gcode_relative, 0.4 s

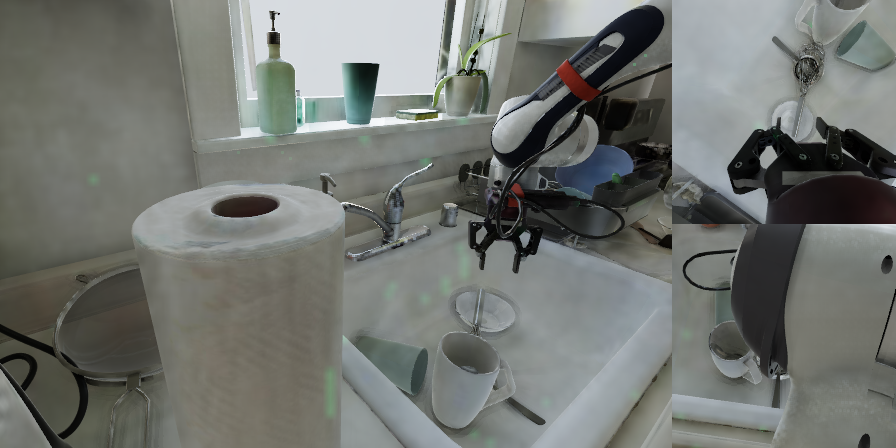R 517 -63 -17, -14 15 -98, 75 66 -1, 66. Camera 211 608 362, 73 -55 -40, -60 -80 1

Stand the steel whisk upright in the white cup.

G91 G1 X2.4 Y2.9 Z-18.7 A1.4 B0.6 C-4.0 S66.4
